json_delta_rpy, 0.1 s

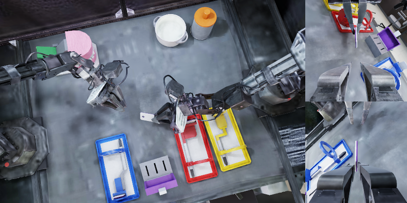R -19 -16 86, 10 87 -49, 75 -38 -53, 3. L 40 79 96, -67 -54 -51, -74 42 53, 15. Camera -159 20 887, 24 -5 -97, -23 -97 -1

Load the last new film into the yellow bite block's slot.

{"right": {"position": {"x": -10.0, "y": -8.1, "z": 0.8}, "rotation": {"roll": -2.9, "pitch": 0.4, "yaw": 2.8}, "grip": 0.00}, "left": {"position": {"x": -8.9, "y": 1.8, "z": 1.8}, "rotation": {"roll": 0.5, "pitch": -2.7, "yaw": -2.8}, "grip": 0.26}}
